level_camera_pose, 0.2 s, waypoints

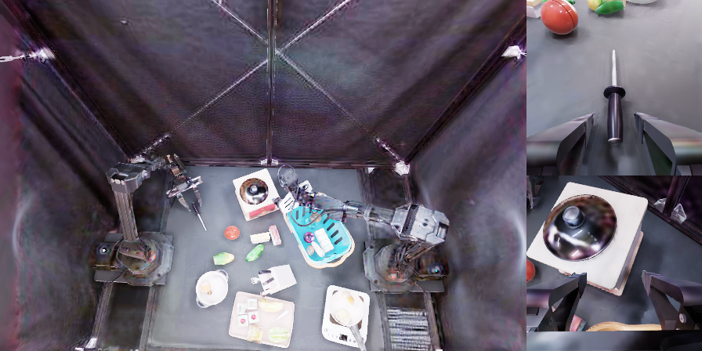R 59 1105 453, -54 72 44, 72 12 68, 63. L -294 1224 449, 39 55 -74, -88 -1 -47, 39. Camera 1240, 0 90 44, 100 0 0
R515776363446572544572512568063 L427806362539555426412499453039

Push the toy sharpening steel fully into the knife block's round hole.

R515776363446572544572513568063 L427805362539555426412499453000
